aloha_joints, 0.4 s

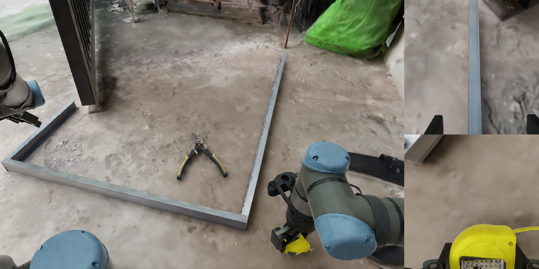R joints 105 -99 144 -134 -90 -29, 259 -100 46, 0 0 -100, 68 -73 0, 63. L joints 141 -65 106 -152 -110 43, 391 838 109, 50 3 -86, 5 -100 0, 87. Camera -127 10 706, 71 24 -66, 31 -95 -1
[2.455, -1.134, 1.844, -2.644, -1.922, 0.757, 0.99, 1.826, -1.733, 2.521, -2.333, -1.573, -0.502, 0.72]

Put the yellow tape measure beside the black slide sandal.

[2.455, -1.134, 1.844, -2.644, -1.922, 0.757, 1.00, 1.826, -1.701, 2.535, -2.378, -1.573, -0.502, 0.26]
